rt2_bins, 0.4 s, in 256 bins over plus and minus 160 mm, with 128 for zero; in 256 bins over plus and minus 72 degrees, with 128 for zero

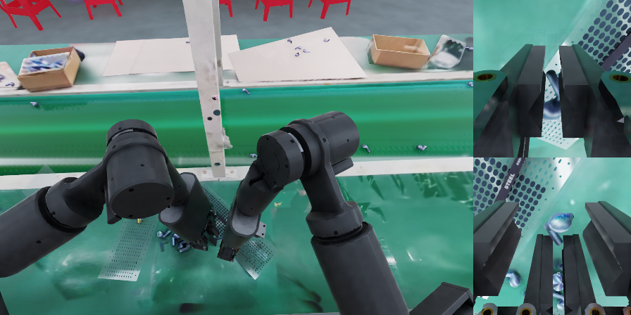R 468 -20 80, 5 19 -98, -98 22 -1, 39. L 472 20 63, -4 -19 -98, 97 -22 1, 8. Base. Camera 308 -44 613, 58 1 -81, 1 -100 -1

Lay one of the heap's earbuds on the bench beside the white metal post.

0 124 131 126 128 128 128 123 128 128 128 128 128 128 250 128 128 128
